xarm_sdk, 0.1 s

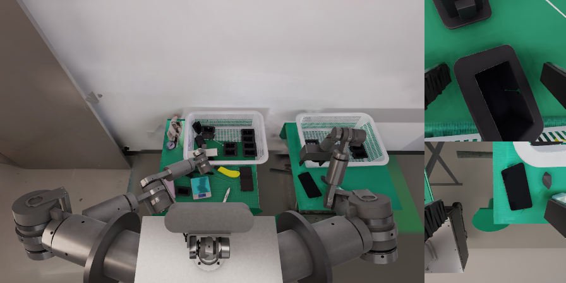R 415 -523 254, -1 0 -100, 0 -100 0, 96. L 574 18 31, 41 -13 -90, 3 -99 15, 89. Camera -107 -2 1440, 48 -1 -88, 0 -100 1
right.set_servo_cartesian([415.1, -523.3, 254.1, -179.9, 0.8, 0.1])
right.set_gripper_position(848)
left.set_servo_cartesian([574.0, 18.1, 30.6, 170.3, -23.8, 5.9])
left.set_gripper_position(790)

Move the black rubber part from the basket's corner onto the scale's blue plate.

left.set_servo_cartesian([574.0, 17.2, 29.4, 170.2, -23.9, 5.9])
left.set_gripper_position(777)
